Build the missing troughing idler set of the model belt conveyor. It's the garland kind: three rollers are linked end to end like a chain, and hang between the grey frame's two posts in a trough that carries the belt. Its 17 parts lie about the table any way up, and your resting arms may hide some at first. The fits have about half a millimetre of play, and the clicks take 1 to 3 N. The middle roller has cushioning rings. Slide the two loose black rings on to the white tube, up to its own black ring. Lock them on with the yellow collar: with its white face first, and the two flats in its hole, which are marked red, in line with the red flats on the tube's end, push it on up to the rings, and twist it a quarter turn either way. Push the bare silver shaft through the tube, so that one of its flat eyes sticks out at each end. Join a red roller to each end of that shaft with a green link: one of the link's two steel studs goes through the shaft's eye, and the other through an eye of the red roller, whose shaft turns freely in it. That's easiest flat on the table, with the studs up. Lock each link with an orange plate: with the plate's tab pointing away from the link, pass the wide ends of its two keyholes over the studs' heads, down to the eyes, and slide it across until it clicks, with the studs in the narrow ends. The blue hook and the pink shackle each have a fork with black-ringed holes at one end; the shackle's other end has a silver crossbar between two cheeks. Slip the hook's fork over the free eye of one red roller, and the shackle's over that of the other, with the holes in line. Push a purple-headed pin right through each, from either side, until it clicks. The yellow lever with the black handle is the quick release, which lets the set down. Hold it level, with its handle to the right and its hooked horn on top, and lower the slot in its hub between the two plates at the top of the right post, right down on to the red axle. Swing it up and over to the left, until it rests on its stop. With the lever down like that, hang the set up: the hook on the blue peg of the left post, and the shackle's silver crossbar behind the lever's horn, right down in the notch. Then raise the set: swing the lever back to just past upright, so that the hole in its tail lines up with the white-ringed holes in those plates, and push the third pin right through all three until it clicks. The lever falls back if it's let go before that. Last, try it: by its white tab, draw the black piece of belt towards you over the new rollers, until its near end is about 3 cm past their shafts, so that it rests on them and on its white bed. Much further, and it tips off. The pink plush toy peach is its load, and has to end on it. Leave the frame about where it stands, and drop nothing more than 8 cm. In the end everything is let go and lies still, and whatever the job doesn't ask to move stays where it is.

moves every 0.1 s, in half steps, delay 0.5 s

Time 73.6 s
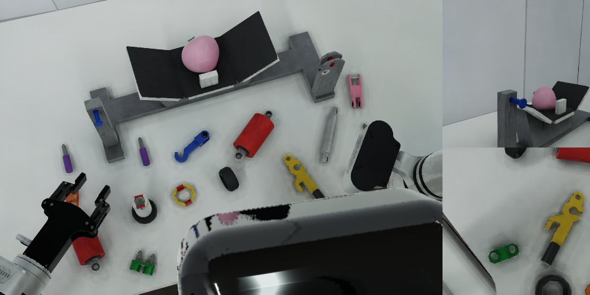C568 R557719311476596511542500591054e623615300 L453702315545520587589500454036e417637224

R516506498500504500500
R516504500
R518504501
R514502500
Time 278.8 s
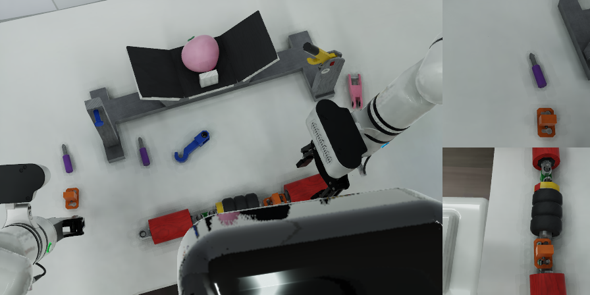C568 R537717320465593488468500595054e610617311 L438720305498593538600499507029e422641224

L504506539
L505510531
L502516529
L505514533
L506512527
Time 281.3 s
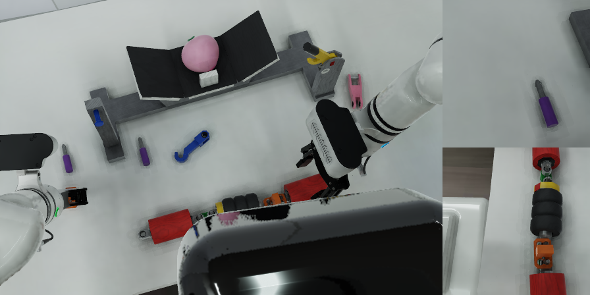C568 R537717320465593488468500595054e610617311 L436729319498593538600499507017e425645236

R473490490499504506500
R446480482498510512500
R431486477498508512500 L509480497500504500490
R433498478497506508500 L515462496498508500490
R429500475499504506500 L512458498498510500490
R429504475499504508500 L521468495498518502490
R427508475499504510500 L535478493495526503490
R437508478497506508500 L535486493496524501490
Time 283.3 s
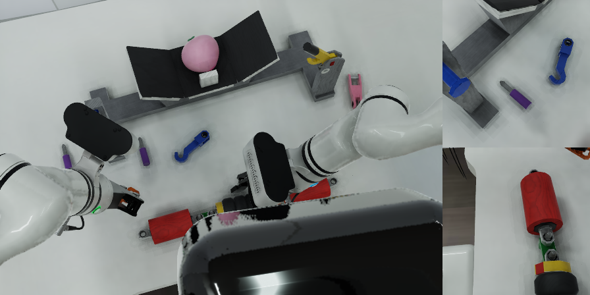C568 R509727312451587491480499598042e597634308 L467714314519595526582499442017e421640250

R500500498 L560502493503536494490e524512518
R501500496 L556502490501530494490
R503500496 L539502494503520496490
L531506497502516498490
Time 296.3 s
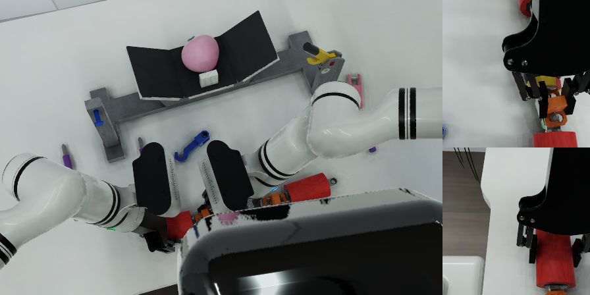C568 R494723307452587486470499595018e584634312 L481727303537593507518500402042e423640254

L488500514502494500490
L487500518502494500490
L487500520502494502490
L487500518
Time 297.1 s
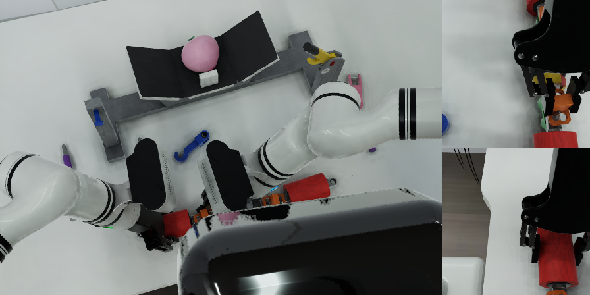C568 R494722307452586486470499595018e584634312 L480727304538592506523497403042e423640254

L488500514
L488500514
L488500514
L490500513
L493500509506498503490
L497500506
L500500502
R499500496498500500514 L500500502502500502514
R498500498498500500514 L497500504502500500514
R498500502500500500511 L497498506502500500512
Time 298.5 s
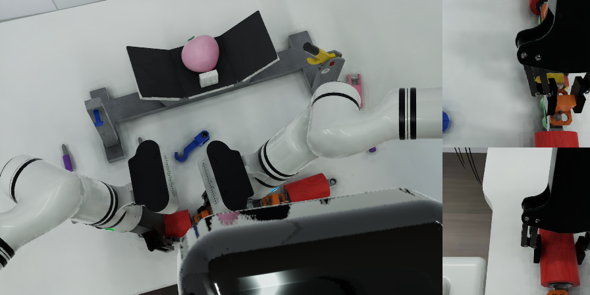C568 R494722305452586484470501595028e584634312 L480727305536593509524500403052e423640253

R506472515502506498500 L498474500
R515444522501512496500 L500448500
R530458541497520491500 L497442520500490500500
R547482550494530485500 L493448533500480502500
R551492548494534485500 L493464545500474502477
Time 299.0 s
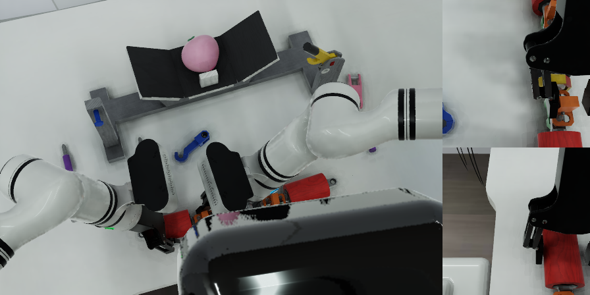C568 R494722305452586484470501595030e585633313 L480727305536593509524500403054e422640253

R547492550496532487500 L492480551500470502477
R549496550494534487500 L496490556502470500486e522514513
R550496546494534487500 L498494554502470498500e527518512
R550498544496534487500 L499500550500468498500
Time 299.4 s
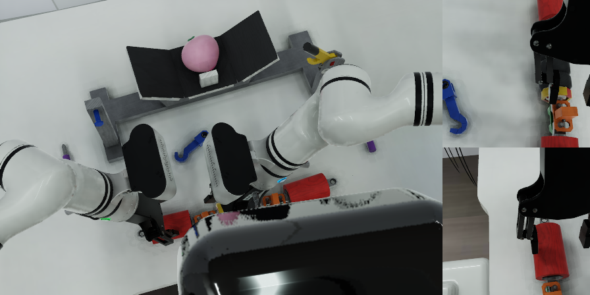C568 R500715309456589486486508599030e588629315 L479716309535593512532499405054e421638255

R550498546496534487500 L498502552500470498500
R549498548498536488500 L503502533502484498500
R549500548498536488500 L505500509
R546502543498532490500
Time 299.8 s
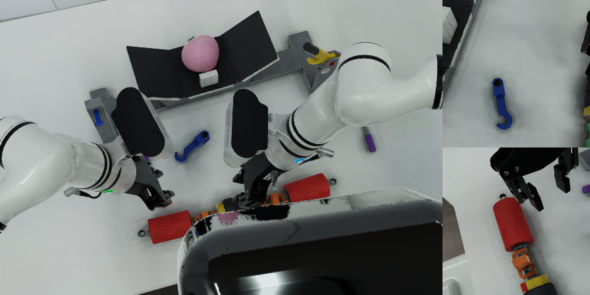C568 R510714317463592491512515598030e592626316 L477713320531593520554500416032e423638259

R538502540499528492500
R531500533499522494500
R517500523503512496500
R513500520502510498500
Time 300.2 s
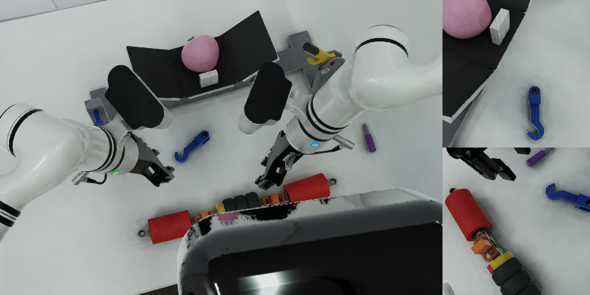C568 R521714324470595495538517591030e596624316 L477713327529592525565500424032e426640261

R515500520500512498500
R517500523501514496500
R513500518502510498500
R509500518502508498500e505506495
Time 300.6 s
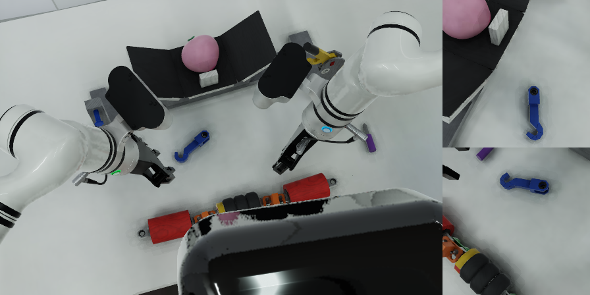C568 R527714329474597498553516583030e597623316 L477713327529592525565500424032e426640260

R509500520502508498500
R508500515502506498500
R510500516502506498500
R508500517502506498500
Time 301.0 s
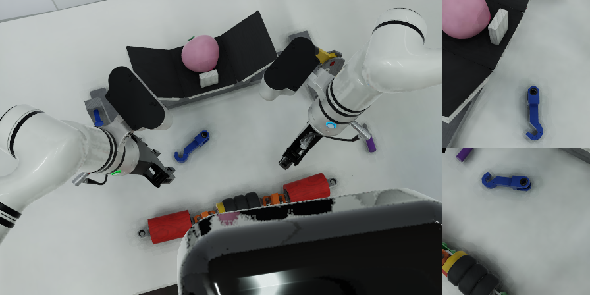C568 R530714331476597499560516579030e598623315 L477713327529592525565500424032e426640260

R506500515
R502498512
R500498512
R498498512
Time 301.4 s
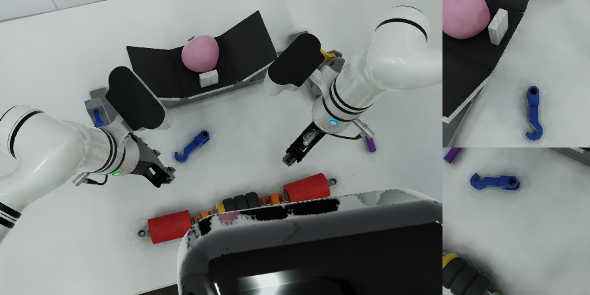C568 R531715332477597499563515576030e599624315 L477713327529592525565500424032e426640260

R498498512
R500498512
R500498512
R498498512
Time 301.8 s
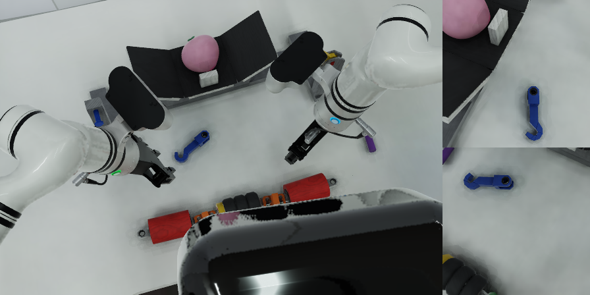C568 R532715333478598499565515575030e599623315 L477713327529592525565500424032e426640260

R498498512
R498498512
R498498512
R498498512
R499498508
R499498506
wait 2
L512510516
L524520530
L537524540
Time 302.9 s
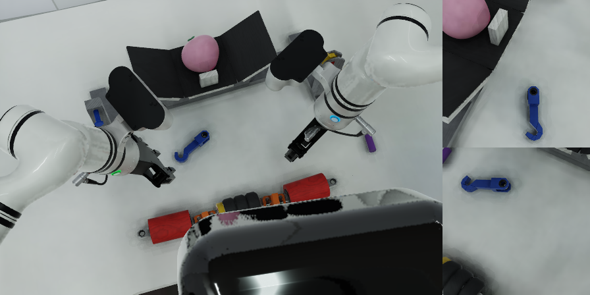C568 R532715334478598500565514575030e599623315 L477713327529592525565500424032e427640261

L537526540
L533522535
L519510519
L516506515
L514512516
L515510518
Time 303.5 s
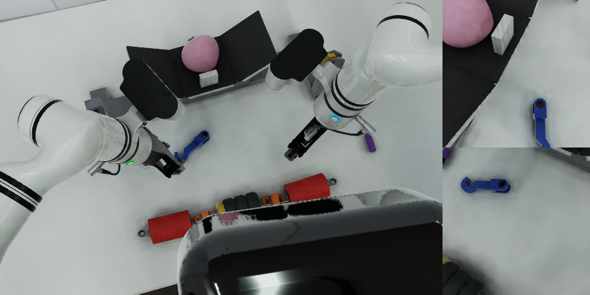C568 R532715334478598501565514575030e599623315 L482719334529592525565500424032e432641266

L514506516
L512504514
L511504510
L509504507
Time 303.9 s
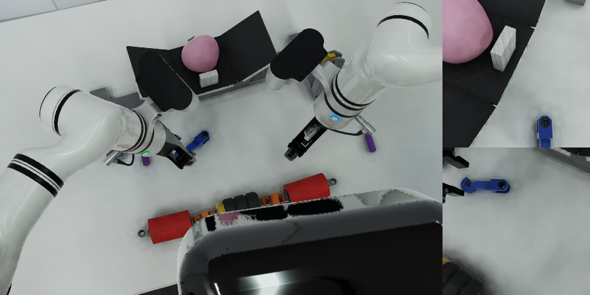C568 R532715334478598501565514575030e599623315 L486721337529592525565500424032e437641270

L509504507e502488516
L509504509e500486516
L502502512
L499502506
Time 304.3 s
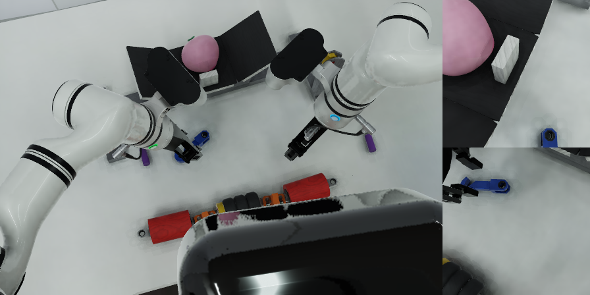C568 R532715334478598501565514575030e599623315 L488723340529592525565500424032e439640273

L502500500
hold
hold
hold
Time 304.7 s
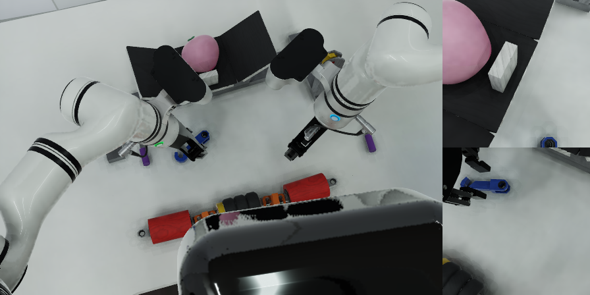C568 R532715334478598501565514575030e599623315 L489724342529592525565500424032e440639275

L504508503
L507516505
L507518505
L508512503
L506510503
L506510503e504492513
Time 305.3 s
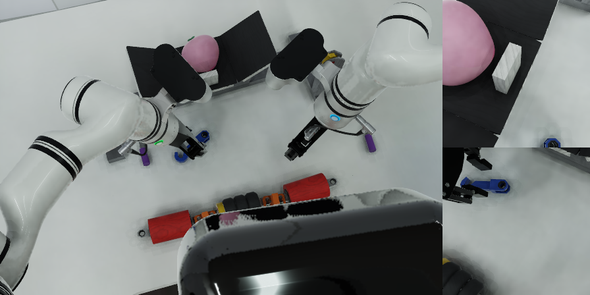C568 R532715334478598501565514575030e599623315 L489725342529592525565500424032e441639275

L504508503e500490512
L499506508
L499508506
L502504502
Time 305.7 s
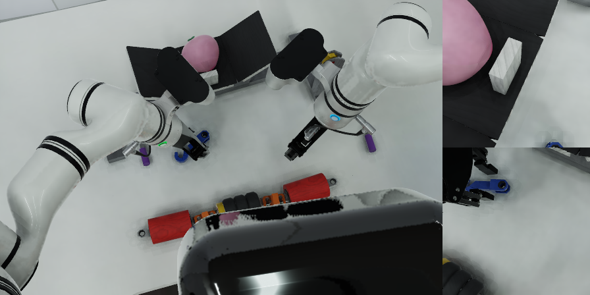C568 R532715334478598501565514575030e599623315 L491728343529592525565500424032e443639276

L502500500498500500469
L500500502500500500469
L500500502500500500482
L500500500500500500486
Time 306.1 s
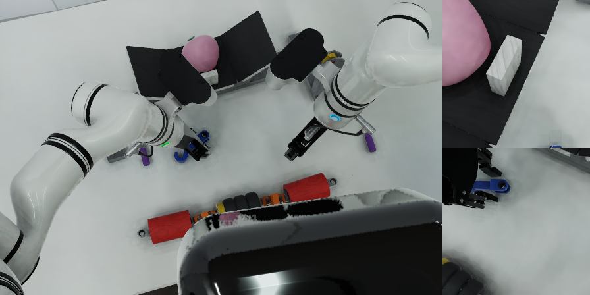C568 R532715334478598501565514575030e599623315 L491730343529592525565500424032e443638277

L500500500500500500486
L500500500500500500486
hold
hold
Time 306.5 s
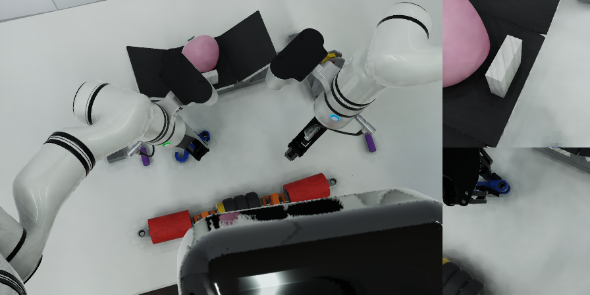C568 R532715334478598501565514575030e599623315 L492730343529592525565500424016e443638278

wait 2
R520500513500516498500 L489474490500504502490
R540498528499530494500 L483446479499506504490
R534500519499522494500 L480462487499504506490
R526502514499518496500 L466484473497508508490
R528504514499522496500 L458484453497514510490
R537504520499524494500 L450484444496514512490
R525502512499514496500 L465492464497508508490
R524504514499516496500 L465494466497508508490
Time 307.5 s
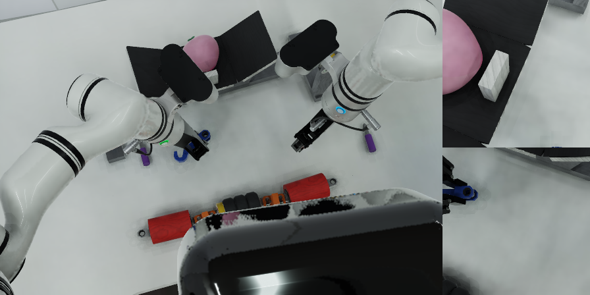C568 R537714338481598504575512565030e600623315 L490723341529593523563500422016e438637276

R528508516499522494500 L461492450497514510490
R534508519499524494500 L452494440494516511490
R521504511501514496500 L465496462497510508490
R523506511501516496500 L467498465497510506490
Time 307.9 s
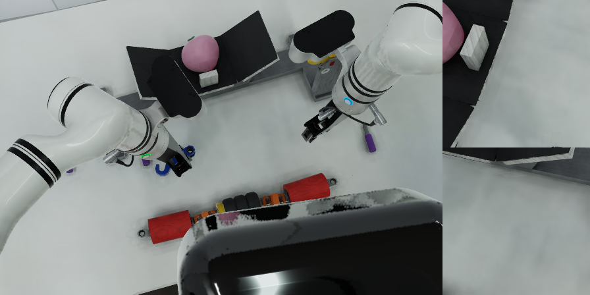C568 R542714342484599506583510555030e601622314 L483720331525595519555502417016e431635273

R530512515501522496500 L459500449495514507490
R536514519501524496500 L450502440492514511490
R521508511498516498500 L467500463495510507490e487502478
R521510511500516498500 L469504463497510506490e488506474
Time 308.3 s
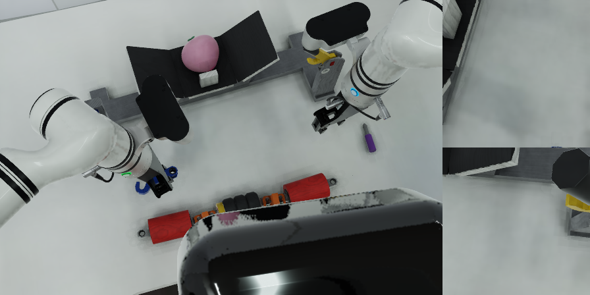C568 R547715346489599508590507542030e602622314 L476719322521597514546503411016e425633269

R524514514501522496500 L465508452495512507490
R528514516501522496500 L459510449493512509490
R519510511500514498500 L471506465497510506490
R519512511500516498500 L480508473497508504490
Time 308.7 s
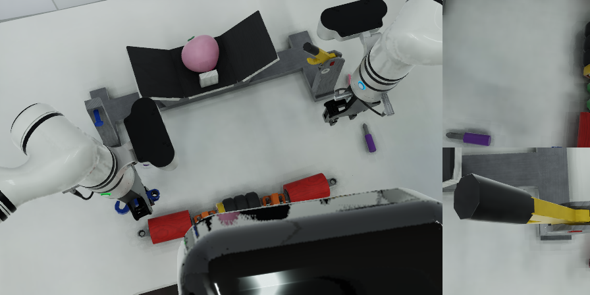C568 R553717350493599510596504529030e602623314 L469719312516598509537502407016e421632265

R523516511500518498500 L483512479497506504490
R521514509502514498500 L486510484
R515510506500512498500 L490508486500504502490
R512510504500510498500 L490506488
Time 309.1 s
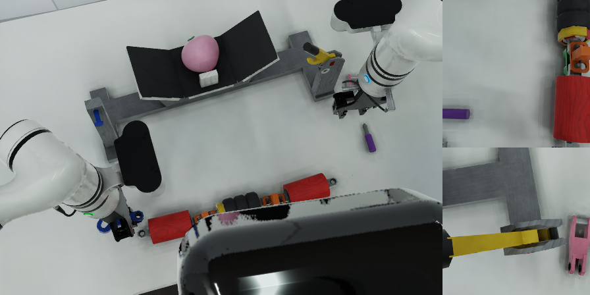C568 R558719353496599512599502516030e602623313 L463720304513599504528501404016e418632261

R508508503500508500500 L493504491500504502490
R504506501 L493502495
R502504498 L498504500
R497502495 L502508502
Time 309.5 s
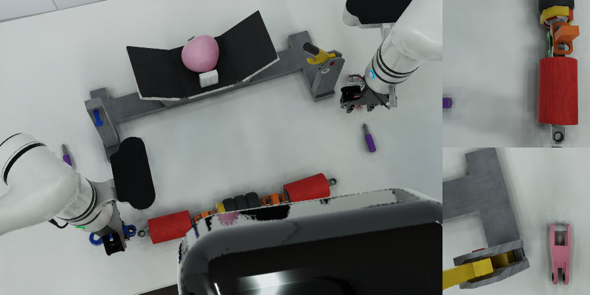C568 R563722356499599513600500505030e602624313 L460722300511599503525500403016e417632259

R497502495 L506510503
R497502495 L506510503
R497502495 L504506503
R499502496
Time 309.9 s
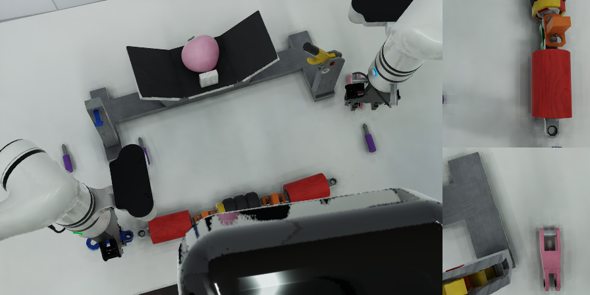C568 R564722357500599513600500501030e601624313 L460723298510599502523500403016e417632258

R499502496
hold
hold
hold
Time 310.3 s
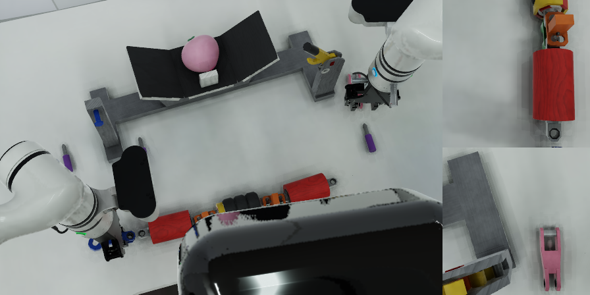C568 R564722357500599513600500501030e601625313 L460725299510599502523500403016e417633258

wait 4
L502500500
L506500501
L508502503
L506502503
L504502501
L506502501500500498490
L506504499
L506504499501500496490
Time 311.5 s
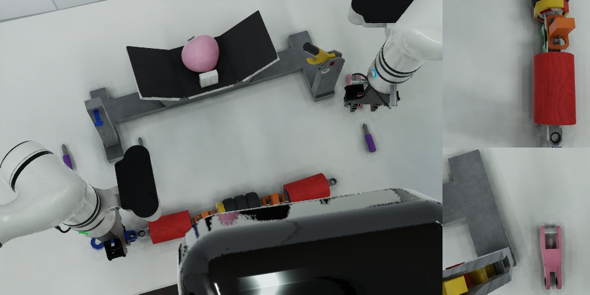C568 R564723357500599513600500501030e601625313 L461725299510599502523500403016e418633259

L504504499501500494490
L502504498
L504504501503500482490
L506506501507500469490
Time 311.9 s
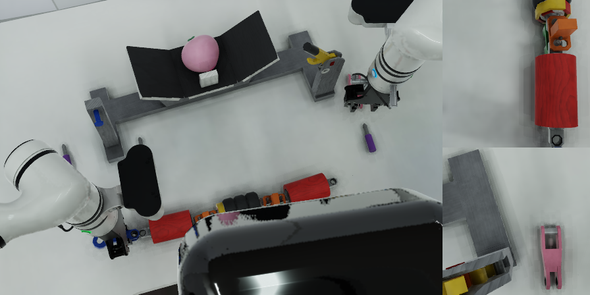C568 R564723357500599513600500501030e601625313 L462726300510599503523500403016e418634259

L503504496503494478490
L503502496500494490490
L506500499
L506500501501500496490
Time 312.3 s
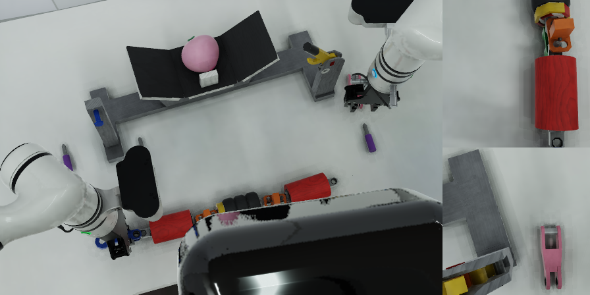C568 R564723357500599513600500501030e601625313 L464726300518598504521500402016e417634256

L510500501
L508500501
L504500501
hold
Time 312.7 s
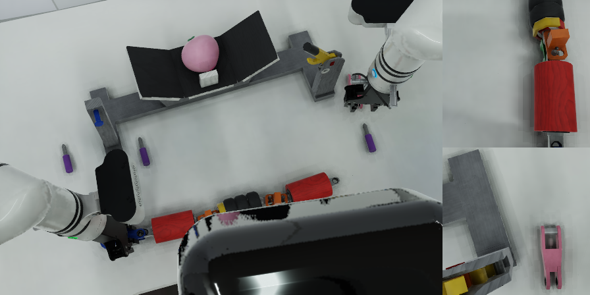C568 R564723357500599513600500501030e601625313 L464727300528596506523500403016e415634251

hold
hold
hold
hold
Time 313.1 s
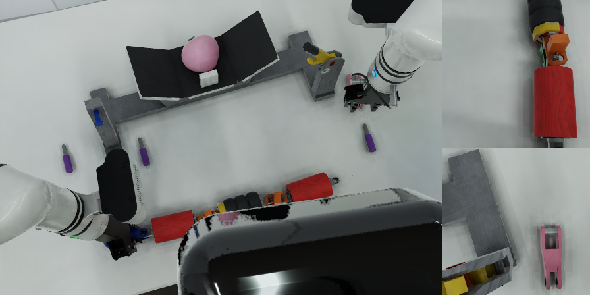C568 R564723357500599513600500501030e601625313 L466727300529595507523500403016e415634251

L504500501
L506500501
L508500499
L508500499
L506500499
L504500499
L504500499
hold
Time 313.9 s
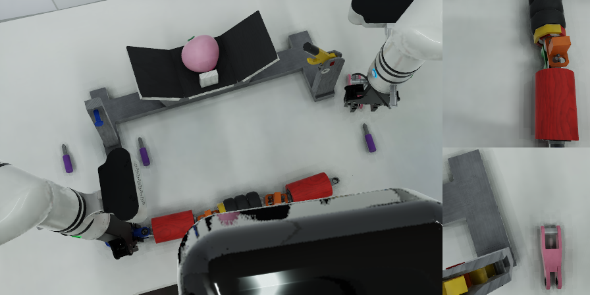C568 R564723357500599513600500501030e601625313 L467727301529595507523500403016e416634251

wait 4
R498508514500502500500 L502500498500500498514
R498516526 L502500498500500498511
R494514527 L502498498500498498508
R491508517
R495510509
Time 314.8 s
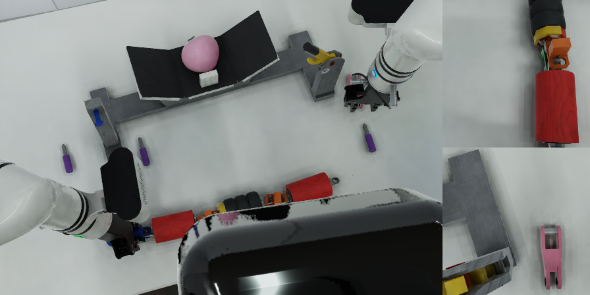C568 R564723357500599513600500501030e601625313 L467727301529595507523500403016e416634252

R497514506
R497512504
R497510504
R499510504
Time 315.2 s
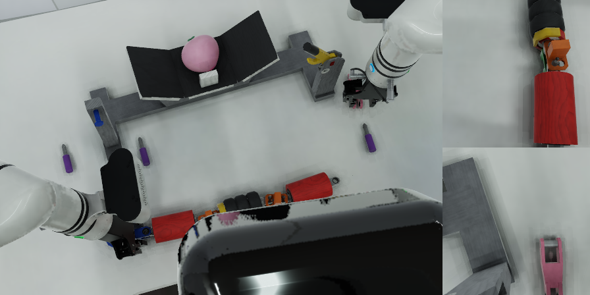C568 R564726361500599513600500500030e598626314 L467727301530595507523500403025e416634251

R499508504
R499508504
R499508504
R499504504500498498470
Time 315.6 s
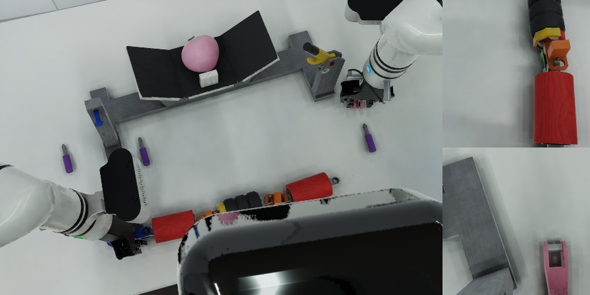C568 R563728361500599513600500500030e596627314 L467727301530595507523500403025e416634251

R499500504502498498470
R500498502502498498483
R502500500500500500485
R504500503500500500485
